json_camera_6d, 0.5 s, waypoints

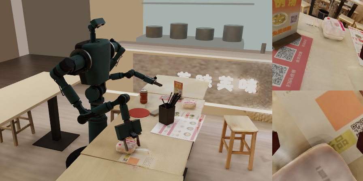R -19 324 1487, 23 97 4, -81 21 -55, 75. L 212 -46 2268, 89 43 -19, -23 5 -97, 86. Camera 868, 0 -94 -34
{"right": {"position": [-0.019, 0.324, 1.487], "rotation": [0.545, -0.095, -0.833, -0.807, 0.208, -0.552], "gripper": 0.075}, "left": {"position": [0.212, -0.046, 2.268], "rotation": [0.407, -0.903, -0.136, -0.225, 0.045, -0.973], "gripper": 0.086}}

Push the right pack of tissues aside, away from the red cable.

{"right": {"position": [-0.020, 0.348, 1.497], "rotation": [0.546, -0.091, -0.833, -0.808, 0.205, -0.552], "gripper": 0.074}, "left": {"position": [0.212, -0.046, 2.268], "rotation": [0.409, -0.903, -0.136, -0.224, 0.045, -0.973], "gripper": 0.086}}
